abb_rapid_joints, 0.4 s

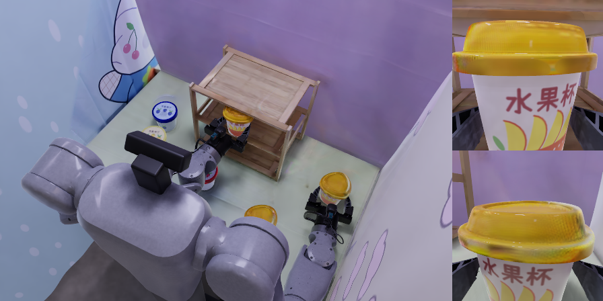R joints -105 -68 91 -76 23 -22 10, 461 -321 56, 99 6 -10, 6 -100 0, 82. L joints 85 -66 -43 -104 -21 0 40, 490 32 196, 99 -15 -4, -15 -99 0, 71. Camera -184 -242 1107, 51 24 -83, 43 -90 0
T_ROB_R: MoveAbsJ [-105.2,-68.1,90.8,-76.2,23.1,-22.4,9.7], vmax, fine, tool0;
T_ROB_R: g_MoveTo 81.9;
T_ROB_L: MoveAbsJ [85.2,-65.9,-42.5,-103.6,-21.2,0.3,40.0], vmax, fine, tool0;
T_ROB_L: g_MoveTo 70.8;

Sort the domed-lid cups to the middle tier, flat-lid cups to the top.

T_ROB_R: MoveAbsJ [-103.7,-68.4,90.4,-75.3,23.0,-21.3,9.8], vmax, fine, tool0;
T_ROB_R: g_MoveTo 67.7;
T_ROB_L: MoveAbsJ [76.1,-72.4,-44.4,-90.9,-23.2,0.3,36.7], vmax, fine, tool0;
T_ROB_L: g_MoveTo 66.7;
